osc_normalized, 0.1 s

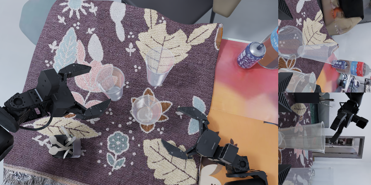R 339 -55 85, 30 95 -1, 95 -30 1, 108. L 401 145 179, 57 -62 -53, -73 -68 1, 108. Camera 206 3 923, 24 5 -97, 19 -98 0

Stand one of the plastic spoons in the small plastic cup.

[0.000, 0.000, 0.000, 0.000, 0.000, 0.000, -1.00, -0.057, 0.043, 0.032, 0.001, 0.020, 0.005, -1.00]
